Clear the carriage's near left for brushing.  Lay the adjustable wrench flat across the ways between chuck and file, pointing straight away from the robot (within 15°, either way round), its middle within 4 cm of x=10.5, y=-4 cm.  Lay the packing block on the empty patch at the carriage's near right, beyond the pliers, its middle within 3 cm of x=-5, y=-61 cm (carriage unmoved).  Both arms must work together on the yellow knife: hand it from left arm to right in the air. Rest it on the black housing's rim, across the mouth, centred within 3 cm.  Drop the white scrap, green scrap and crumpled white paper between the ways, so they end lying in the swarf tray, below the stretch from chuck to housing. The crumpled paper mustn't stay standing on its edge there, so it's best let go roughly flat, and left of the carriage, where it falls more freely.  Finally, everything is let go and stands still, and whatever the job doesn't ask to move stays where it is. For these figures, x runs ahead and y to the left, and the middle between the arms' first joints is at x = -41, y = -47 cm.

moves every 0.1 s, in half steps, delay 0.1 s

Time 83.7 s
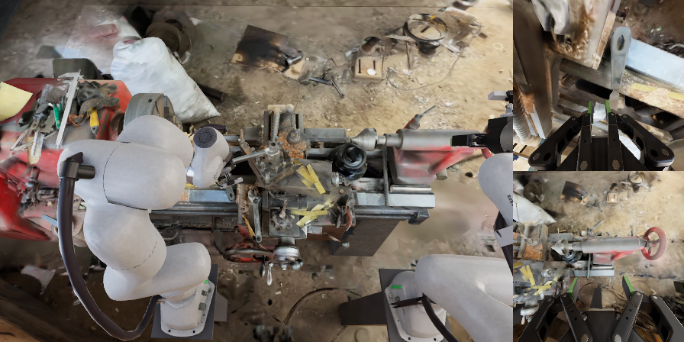C563 R644681365502586551600498499087e626642215 L470768392512597523407519468027e438620311

L508506523501508496490
L509506521501506496490
L509506521501506496490
L504504518501504496490
L500502514
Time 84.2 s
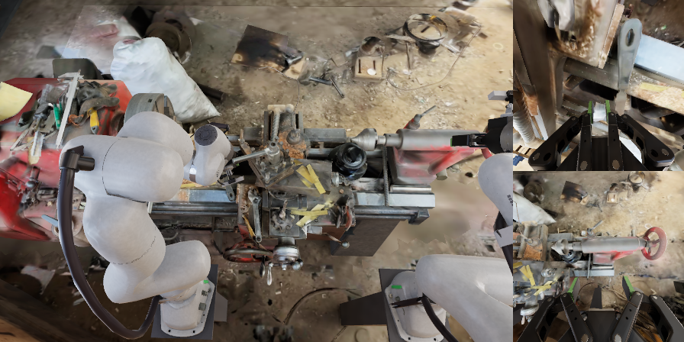C563 R644681365502586551600498499087e626642215 L473770394515596522407521471027e437621315

L495500514501504498522
L493498513502502501522
L495496511502502501522
L493496510502502501513
L494498508
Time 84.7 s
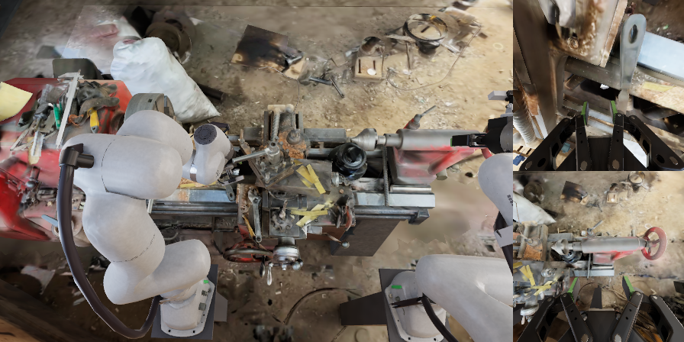C563 R644681365502586551600498499087e626642215 L473770396516596522407522471048e436622316

L497498505
hold
hold
hold
hold
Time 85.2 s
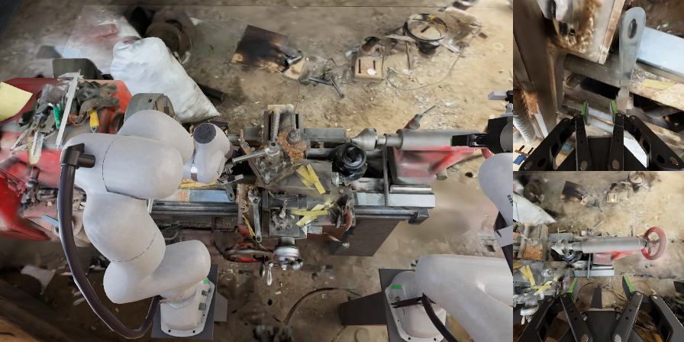C563 R644681365502586551600498499087e626642215 L473770396516596522406522472049e436622317

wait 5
L497498498e500498497
L492498497e499496494
L487494493499496504500e499494487
L479492488500494507500e500490480
L470488484500492510500e501486471
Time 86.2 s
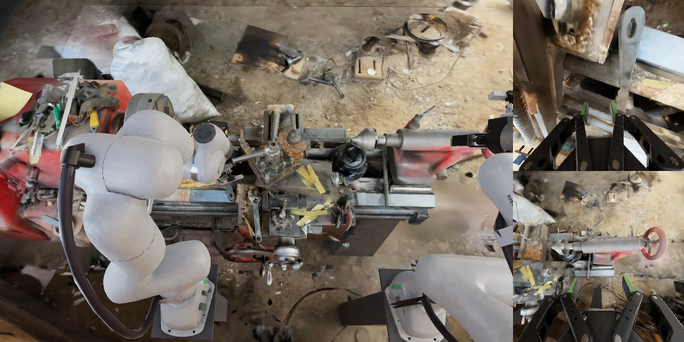C563 R644681365502586551600498499087e626642215 L472770396515596522406521472049e436622316

L459484475501488513500e503482461
L449478468501484516500e506478447
L439474461502482518500e509474435
L429470454504480522500e511472427
L421468449505478523500e513470420
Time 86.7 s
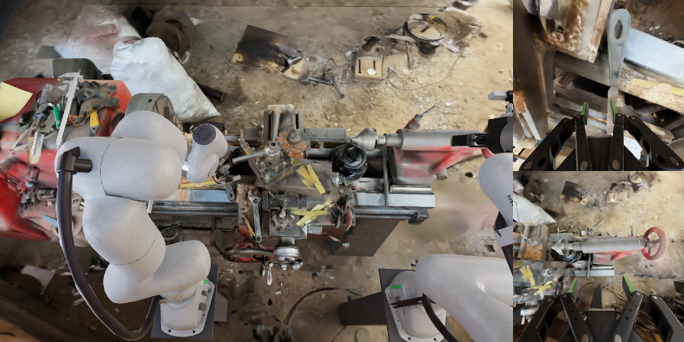C563 R644681365502586551600498499087e626642215 L465769394507597523407515466049e436620313

L415468447509476526500e513472416
L413468446511476525500e513472416
L412466447514474525500e514476414
L413466450515476523500e516478416
L412466452518476523500e515480417
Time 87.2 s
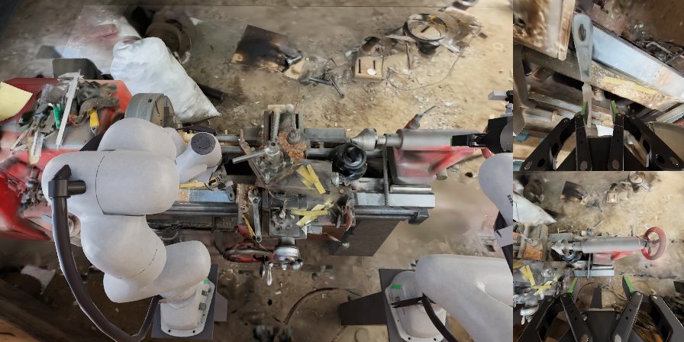C563 R644681365502586551600498499087e626642215 L452766389492596527410505456049e436617305

L409466455519476521500e514482419
L413466457520478520500e514484422
L420466460522480518500e513488426
L430468464520482517500e514490432
L442470468518486513500e514492436
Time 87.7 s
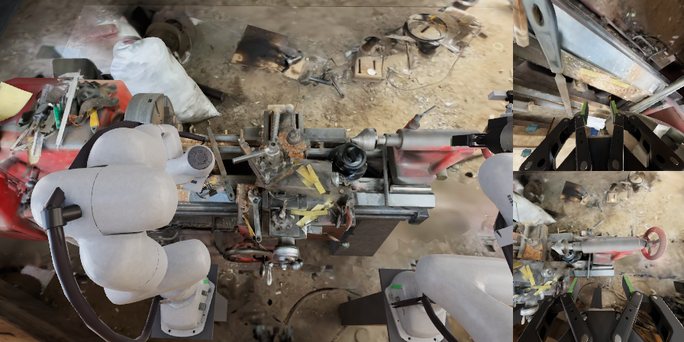C563 R644681365502586551600498499087e626642215 L436762383477591535417500445049e437615296

L455474473515488510500e512494445
L469478478513492507500e511494454
L480482480511494505500e511496461
L487486483509496504500
L490488483507496505500
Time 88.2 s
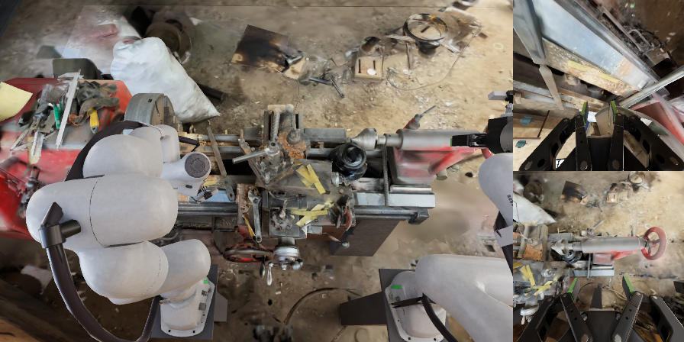C563 R644681365502586551600498499087e626642215 L432760382473588538419500442049e437615292

L492490484505496503500
L492490484505498503500
L495490487505498503500
L495490489
L497492493
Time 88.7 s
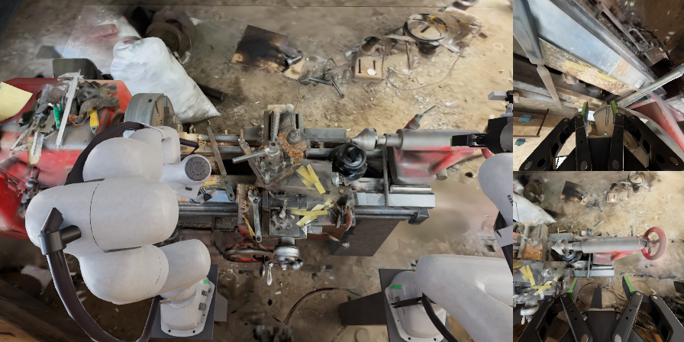C563 R644681365502586551600498499087e626642215 L431759380471587539419500441049e438614290

L500496500
hold
L502504504
L503506502
L503506502
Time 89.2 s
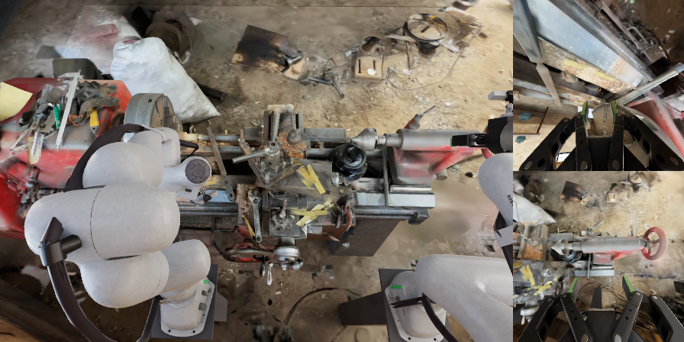C563 R644681365502586551600498499087e626642215 L430758380470587540420500441049e439614288

L503506502
L503506502
L500506503
L500506503
L500506503
L491516506502490501500
L482526512505478503500
L473540517508466506500
L468548524508460506500
L466554530507458507496
L464558530507456507500
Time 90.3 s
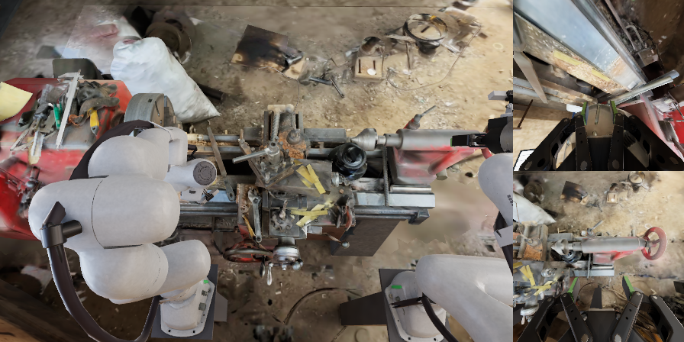C563 R644681365502586551600498499087e626642215 L424762381457582538433500425049e438615295

L464560530506456509494
L466560527504456508500
L477550518502466504500
L482544514500470503500
L483536510499472504500
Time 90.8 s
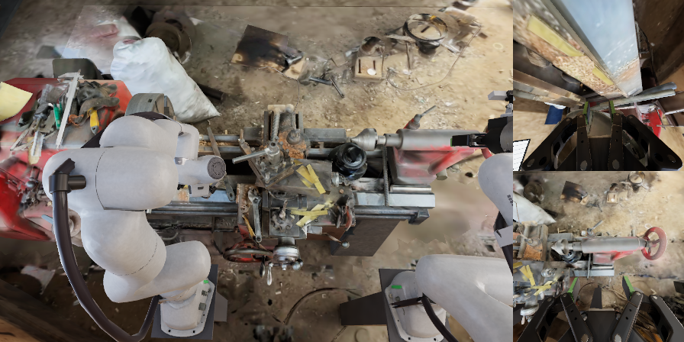C563 R644681365502586551600498499087e626642215 L418770385445577532451501413043e435619309

L483530507499474504500
L485526507499478504500
L490524503498482503500
L489522502498482503500
L490522500496482502500
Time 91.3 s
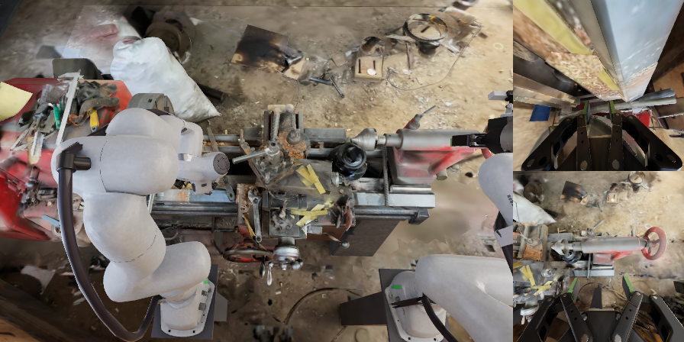C563 R644681365502586551600498499087e626642215 L414774387438574526463501407043e433622318

L490522500496480502500
L491520499497482500500
L494518498497488500500
L498514496496492499500
L499510494496494499500
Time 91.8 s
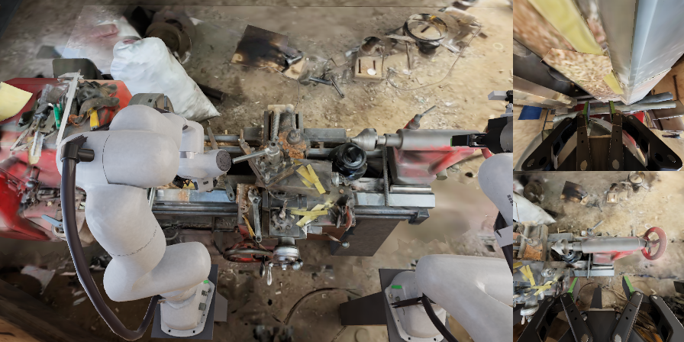C563 R644681365502586551600498499087e626642215 L413776388436573522469502405043e433624321

L499506494496494499500
L500506493496494499500
L499506494
L500504497
hold
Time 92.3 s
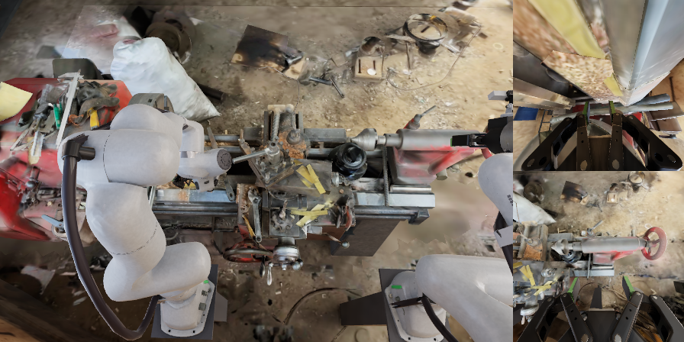C563 R644681365502586551600498499087e626642215 L413777387435574520472501404043e433625322

hold
hold
hold
hold
hold
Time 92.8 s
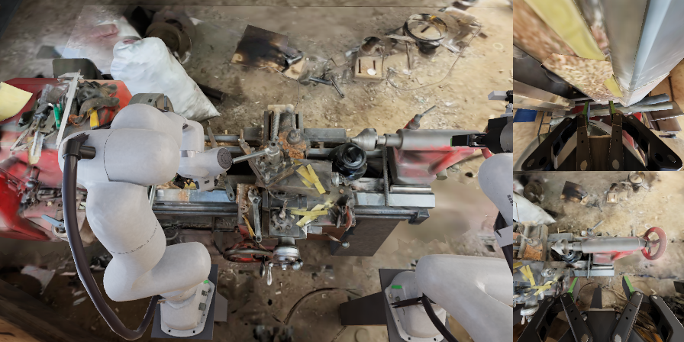C563 R644681365502586551600498499087e626642215 L413777387435574519472500404043e433625323

hold
hold
L490502497
L482506497
L480508498
L478510499
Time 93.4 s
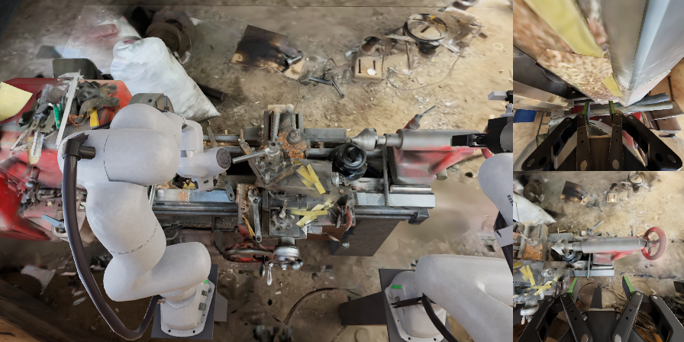C563 R644681365502586551600498499087e626642215 L411777387435574518473499404043e432625323

L482514502
L483518503
L489518505
L494518505
L498518506502504497500
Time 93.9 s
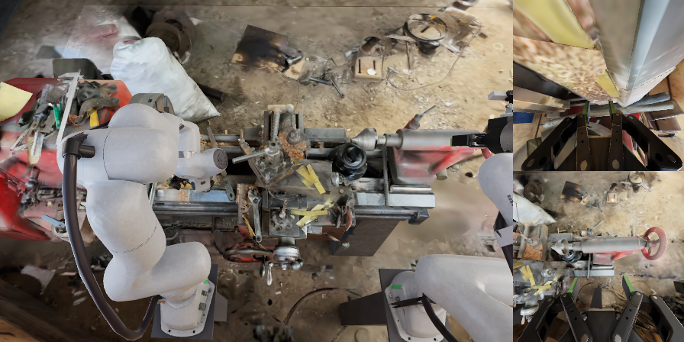C563 R644681365502586551600498499087e626642215 L408778386434573517473498404043e432626324

L500516507504504498500
L500512507504504498500
L500510507505504496500
L500508507505502496500
L500508507505502496500
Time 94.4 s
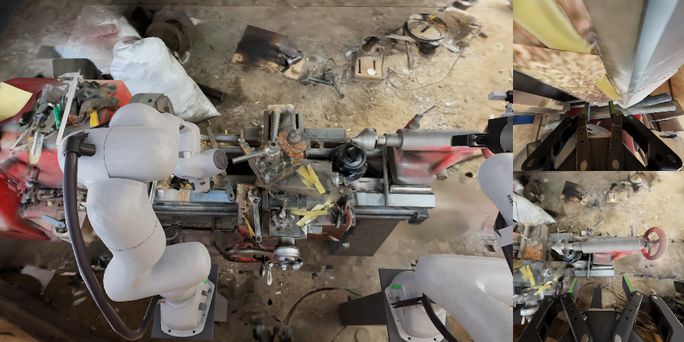C563 R644681365502586551600498499087e626642215 L408779386434573517472497404043e431626325

L501508506505502496500
L502508504
L503508502
L502504501
L503504500
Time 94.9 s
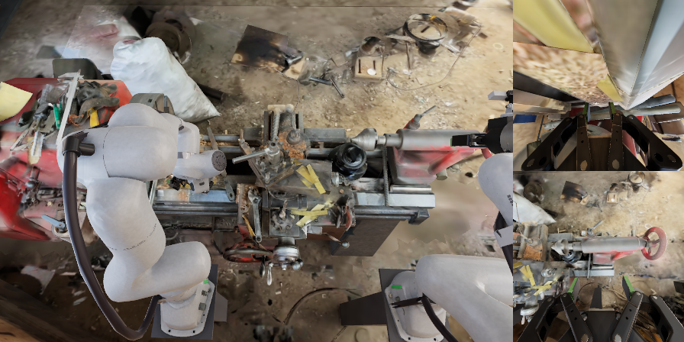C563 R644681365502586551600498499087e626642215 L408780387435573519471499404043e431627325

L503504500
L504504498
L504504498
L504504498
L504504498
L504504498
L504504498
L504504498
L504504498498500499491
L504504498498500499491
L504504498498500499484
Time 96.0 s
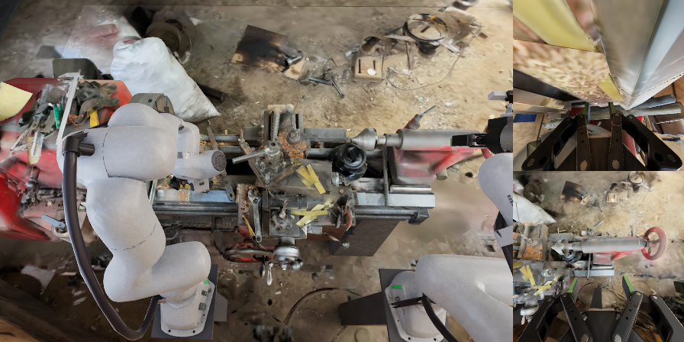C563 R644681365502586551600498499087e626642215 L408779387435573520471500404034e431627325

L505500493498500499492
L505500493498500499486
L502500487498498499493
L502500487497498500475
L500500486497498500477
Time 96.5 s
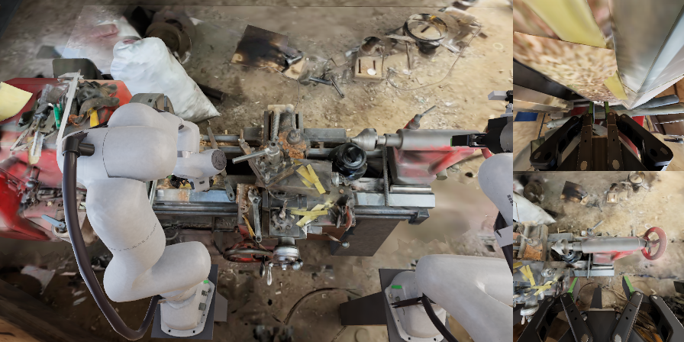C563 R644681365502586551600498499087e626642215 L408779389436574520471501404023e431627325

L500500486497498500477
L500500486497498500477
L500500486
L500500486
L500500486
L500500486
L500500486
L508490486
L513480485
L513480485
L512482487
L507482487
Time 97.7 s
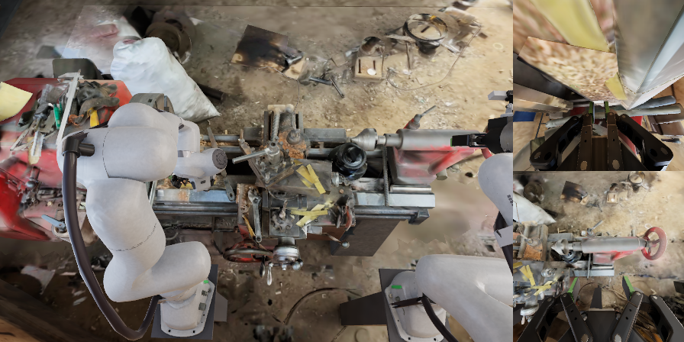C563 R644681365502586551600498499087e626642215 L410779388436574519473501404023e431626324

L503482492
L501482496
L501482496
L500482497
L499482502
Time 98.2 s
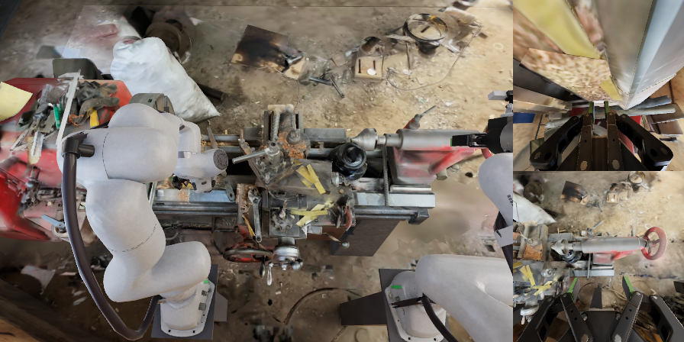C563 R644681365502586551600498499087e626642215 L410779386436575518472499404023e431626324

L497482508
L497484510
L499490509
L499496504
hold
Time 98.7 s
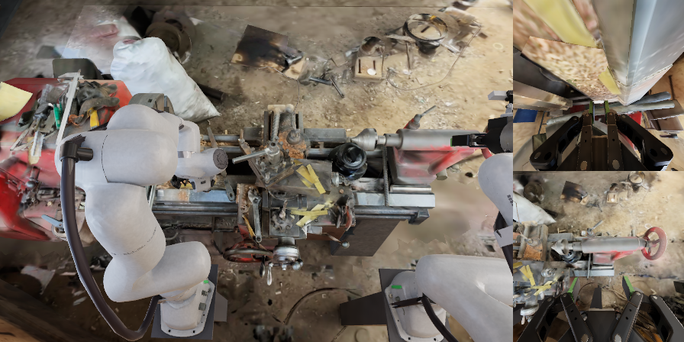C563 R644681365502586551600498499087e626642215 L410776387435574519471500404023e432625322

L501504498
L500504500
L500504500
hold
L499504502
L499504502
L499504502
L499504502
L518498498502512494490
L537490497507524487490
L560482496507536480490
L569468493510544475490
L574458496511546474490
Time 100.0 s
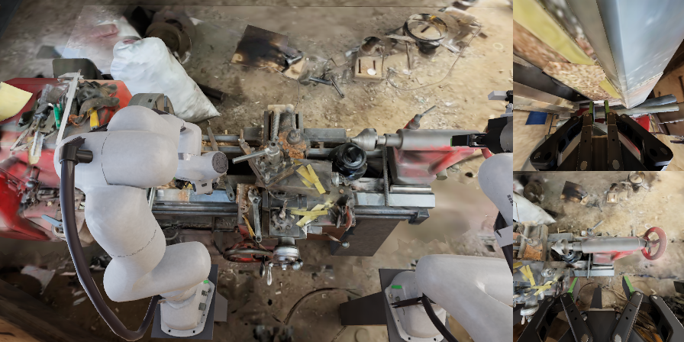C563 R644681365502586551600498499087e626642215 L418777387445579528458503409023e433623318

L576454500511548474490
L576454503507548476490
L579458507505548476490
L580462513500548476490
L580466518500548476490
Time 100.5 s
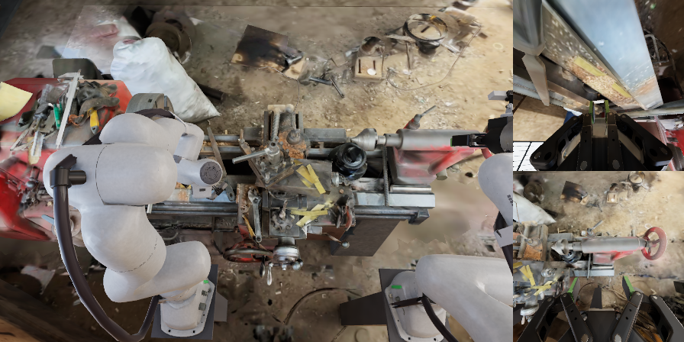C563 R644681365502586551600498499087e626642215 L434771389470585544433514427023e434619310

L581468524497548476490
L581470531497548476490
L586474534495548477490
L589480537492548477490
L567492530492534484490
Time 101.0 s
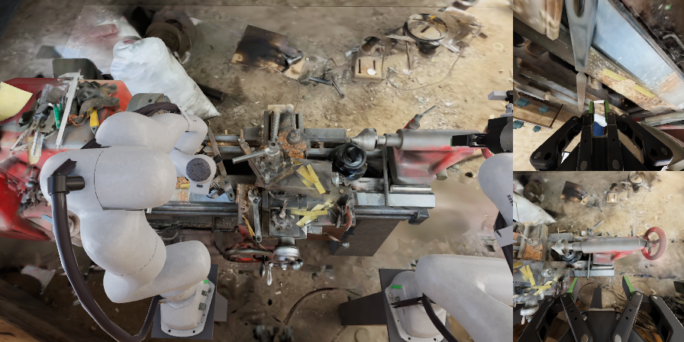C563 R644681365502586551600498499087e626642215 L449765392494588547417522448023e434619308

L563508528489530487490
L559522525490528490490
L561528521487526491490
L558528522489524492490
L545524520490518493490
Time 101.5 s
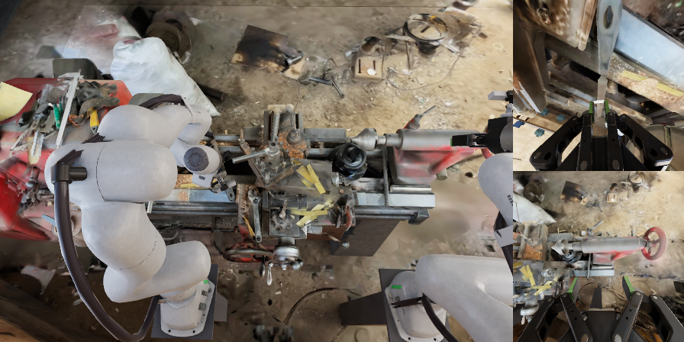C563 R644681365502586551600498499087e626642215 L462764395508590543411526463023e434620313

L534524517492514494490
L527522514493510495490
L525522513493508495490
L523522512493508495490
L521520512492508497490
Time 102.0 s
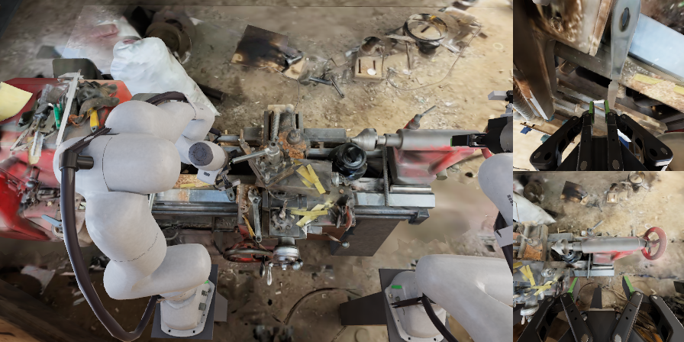C563 R644681365502586551600498499087e626642215 L466766397511590541409526467023e434622317

L521522512492508497490
L519520511494508498490
L513520509495506497490
L510516507497504498490
L505514506497504498526
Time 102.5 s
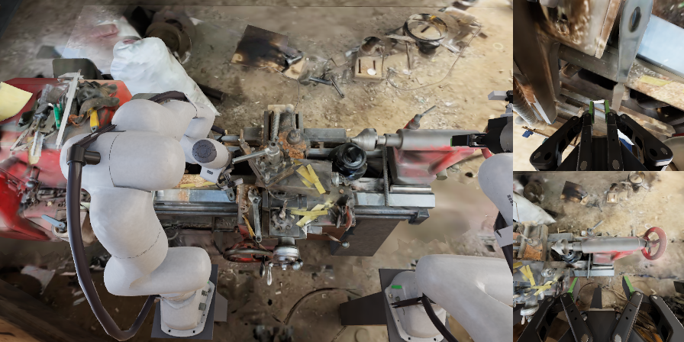C563 R644681365502586551600498499087e626642215 L469768398512591539408525469023e436623319

L503512507497502498526
L503512507497502498526
L503512507497504498516
L504512505
L502510504
